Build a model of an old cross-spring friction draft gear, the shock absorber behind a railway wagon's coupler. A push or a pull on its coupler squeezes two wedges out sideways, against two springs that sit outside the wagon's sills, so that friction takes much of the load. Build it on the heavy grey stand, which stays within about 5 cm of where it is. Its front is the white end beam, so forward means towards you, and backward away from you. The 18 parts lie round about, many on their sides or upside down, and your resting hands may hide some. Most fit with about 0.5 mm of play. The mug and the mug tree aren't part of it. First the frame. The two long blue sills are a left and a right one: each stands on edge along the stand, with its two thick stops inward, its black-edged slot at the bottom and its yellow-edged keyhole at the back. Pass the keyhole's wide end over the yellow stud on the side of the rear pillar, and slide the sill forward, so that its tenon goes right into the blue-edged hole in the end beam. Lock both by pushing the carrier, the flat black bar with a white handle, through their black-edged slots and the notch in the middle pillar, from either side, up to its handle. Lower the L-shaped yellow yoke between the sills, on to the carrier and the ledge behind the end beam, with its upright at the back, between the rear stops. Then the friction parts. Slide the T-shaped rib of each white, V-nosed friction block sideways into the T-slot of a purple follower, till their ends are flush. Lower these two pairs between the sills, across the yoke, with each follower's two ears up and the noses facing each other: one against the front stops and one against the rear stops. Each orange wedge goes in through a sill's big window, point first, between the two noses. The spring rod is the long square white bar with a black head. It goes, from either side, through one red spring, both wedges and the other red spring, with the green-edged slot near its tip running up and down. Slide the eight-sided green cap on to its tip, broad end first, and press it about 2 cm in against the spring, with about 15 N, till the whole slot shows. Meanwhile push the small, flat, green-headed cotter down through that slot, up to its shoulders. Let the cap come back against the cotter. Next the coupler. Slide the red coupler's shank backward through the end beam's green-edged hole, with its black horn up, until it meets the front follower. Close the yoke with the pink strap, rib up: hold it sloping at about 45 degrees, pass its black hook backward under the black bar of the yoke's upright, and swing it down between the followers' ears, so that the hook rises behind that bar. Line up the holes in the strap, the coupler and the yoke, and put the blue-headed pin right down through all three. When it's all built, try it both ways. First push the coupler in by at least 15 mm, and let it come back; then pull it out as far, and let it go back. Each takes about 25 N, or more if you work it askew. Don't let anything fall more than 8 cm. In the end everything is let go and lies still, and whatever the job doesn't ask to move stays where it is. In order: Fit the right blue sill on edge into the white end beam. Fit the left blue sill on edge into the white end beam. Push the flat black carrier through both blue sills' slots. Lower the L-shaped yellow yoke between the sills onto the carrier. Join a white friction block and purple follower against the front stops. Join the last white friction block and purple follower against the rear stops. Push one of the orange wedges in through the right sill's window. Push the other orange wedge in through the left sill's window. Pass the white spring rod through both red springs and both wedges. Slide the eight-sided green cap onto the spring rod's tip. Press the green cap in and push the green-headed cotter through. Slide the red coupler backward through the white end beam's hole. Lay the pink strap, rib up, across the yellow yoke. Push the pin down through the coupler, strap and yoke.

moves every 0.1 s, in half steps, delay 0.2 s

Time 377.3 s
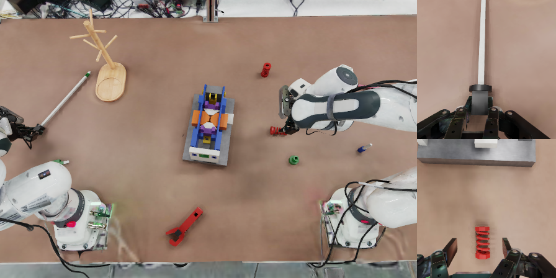C570 R571734356474596502506500600070e626587285 L308755356522589541588500452025e347597305

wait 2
R500532500
R496562500499500497500
R492580499
R485588499
R482578504
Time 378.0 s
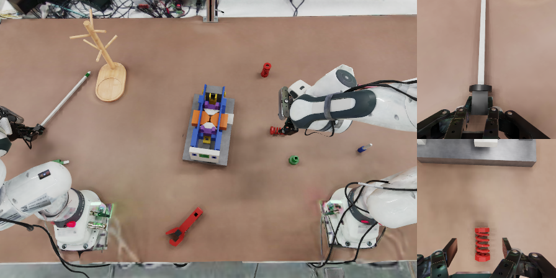C570 R571737356473596503506499600070e624588288 L308755356522589541588500452025e347597305

R480564508
R481550510
R484538509
R486528508
